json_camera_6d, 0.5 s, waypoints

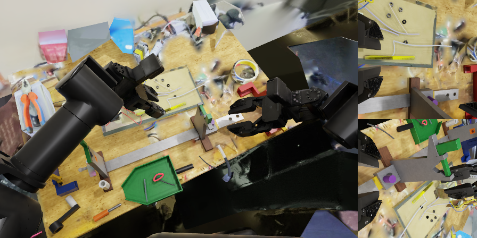R 161 2 801, -76 17 63, 13 -91 40, 41. L -66 -46 826, 46 18 87, 40 84 -38, 29. Camera 823, 0 -41 -91
{"right": {"position": [0.161, 0.002, 0.801], "rotation": [-0.635, -0.390, -0.667, 0.134, -0.906, 0.402], "gripper": 0.041}, "left": {"position": [-0.066, -0.046, 0.826], "rotation": [0.797, -0.518, -0.311, 0.398, 0.837, -0.376], "gripper": 0.029}}

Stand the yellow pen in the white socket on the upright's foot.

{"right": {"position": [0.161, 0.002, 0.801], "rotation": [-0.636, -0.389, -0.667, 0.133, -0.906, 0.401], "gripper": 0.041}, "left": {"position": [-0.039, -0.039, 0.875], "rotation": [0.798, -0.516, -0.312, 0.396, 0.839, -0.373], "gripper": 0.030}}
